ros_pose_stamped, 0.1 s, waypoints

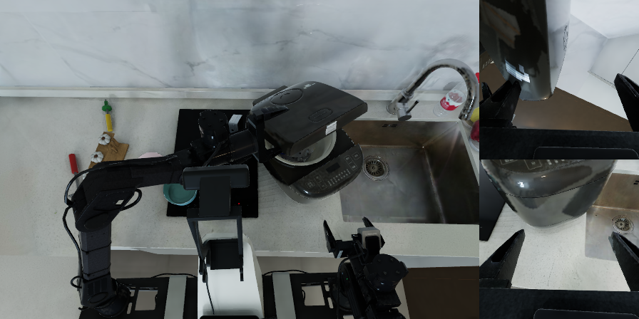R 130 -324 387, 90 5 -42, 6 -100 2, 101. L 329 -151 554, 36 -93 -8, 45 10 89, 101. Camera 20 -43 1116, 39 0 -92, -3 -100 -1
right_pose: {position: {x: 0.1302, y: -0.3242, z: 0.3866}, orientation: {x: -0.843, y: -0.029, z: -0.536, w: 0.009}}
right_gripper: {position: 0.1010}
left_pose: {position: {x: 0.3292, y: -0.1508, z: 0.5541}, orientation: {x: 0.671, y: 0.301, z: -0.036, w: 0.676}}
left_gripper: {position: 0.1010}

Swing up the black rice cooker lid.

left_pose: {position: {x: 0.3802, y: -0.1162, z: 0.6130}, orientation: {x: 0.616, y: 0.326, z: -0.029, w: 0.717}}
